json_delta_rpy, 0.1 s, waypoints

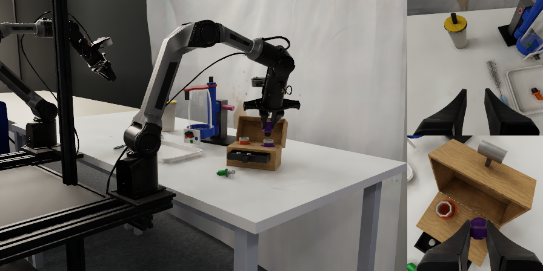R 448 -300 129, 29 41 -86, 82 -57 1, 19. L 245 278 248, 67 -4 -74, -9 -100 -3, 25. Camera -523 -1103 349, 65 73 -20, 75 -66 0

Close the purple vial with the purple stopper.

{"right": {"position": {"x": 0.6, "y": -3.8, "z": -18.5}, "rotation": {"roll": 0.0, "pitch": -0.3, "yaw": -0.2}, "grip": 0.00}, "left": {"position": {"x": 0.2, "y": -0.9, "z": -0.3}, "rotation": {"roll": 0.1, "pitch": -0.4, "yaw": -0.1}, "grip": 0.26}}
